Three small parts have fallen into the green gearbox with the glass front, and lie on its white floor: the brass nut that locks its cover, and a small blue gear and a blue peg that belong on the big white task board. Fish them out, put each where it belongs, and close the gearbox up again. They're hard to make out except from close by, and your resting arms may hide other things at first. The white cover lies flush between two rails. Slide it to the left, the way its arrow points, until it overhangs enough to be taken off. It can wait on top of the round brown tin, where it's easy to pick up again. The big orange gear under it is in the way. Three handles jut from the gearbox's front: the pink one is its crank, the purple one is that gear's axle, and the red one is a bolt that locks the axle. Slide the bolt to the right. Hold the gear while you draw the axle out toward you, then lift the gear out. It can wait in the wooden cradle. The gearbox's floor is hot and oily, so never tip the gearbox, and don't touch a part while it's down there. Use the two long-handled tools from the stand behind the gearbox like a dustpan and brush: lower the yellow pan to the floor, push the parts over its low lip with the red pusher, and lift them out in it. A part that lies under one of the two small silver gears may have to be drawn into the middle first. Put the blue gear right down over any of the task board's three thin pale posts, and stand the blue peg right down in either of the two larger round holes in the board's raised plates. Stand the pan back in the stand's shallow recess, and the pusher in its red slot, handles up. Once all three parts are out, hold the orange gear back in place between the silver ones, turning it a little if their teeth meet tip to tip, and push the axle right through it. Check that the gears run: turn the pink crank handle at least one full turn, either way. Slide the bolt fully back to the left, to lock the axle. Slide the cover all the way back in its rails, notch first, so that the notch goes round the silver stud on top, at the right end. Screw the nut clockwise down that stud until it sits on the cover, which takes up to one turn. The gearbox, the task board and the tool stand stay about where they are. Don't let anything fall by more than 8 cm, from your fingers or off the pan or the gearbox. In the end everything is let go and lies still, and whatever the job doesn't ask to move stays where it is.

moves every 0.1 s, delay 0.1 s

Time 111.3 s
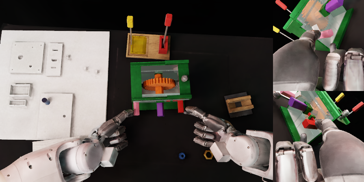C576 R538719287410500545501400503035e618632236 L492726289589499545501600499034e399655224

R487500508 L511499508
R492500505500500500470 L506499505500500499471
R498500501500500500470 L502500502500500499471
R500501500500500499490 L500500500500500500491
R500500500500500500495 L500500500500500501495
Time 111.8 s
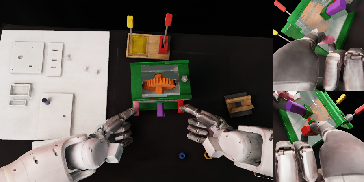C576 R534719290410500545501400503014e615633239 L496726291589498545502600499014e402657227

R500500500500500500495 L500500500500500500495
R500500500500500500495 L500500500500500500495
L497498500
L495497500
L494494500
